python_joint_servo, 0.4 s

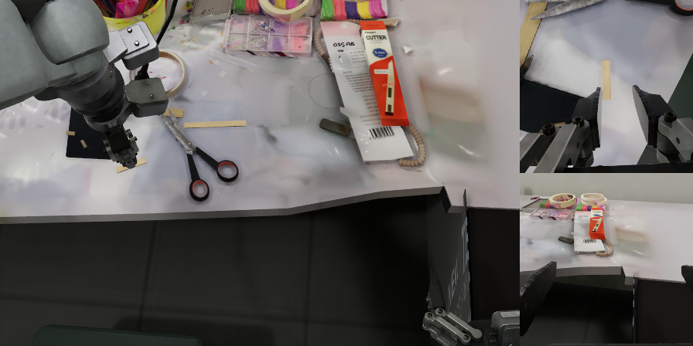R joints -102 77 35 126 11 -10 -5, 416 -218 146, 95 13 -28, 13 -99 1, 100. L joints -40 -62 110 -70 -76 37 33, 574 230 51, 5 -4 -100, -87 -49 -2, 26. Camera 105 7 972, 44 4 -90, 8 -100 0
right.servo_j([-1.785, 1.350, 0.617, 2.207, 0.200, -0.169, -0.079])
right.gripper.move(0.100)
left.servo_j([-0.696, -1.078, 1.926, -1.229, -1.321, 0.649, 0.571])
left.gripper.move(0.026)

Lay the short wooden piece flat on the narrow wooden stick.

left.servo_j([-0.686, -1.193, 2.046, -1.116, -1.370, 0.589, 0.653])
left.gripper.move(0.025)
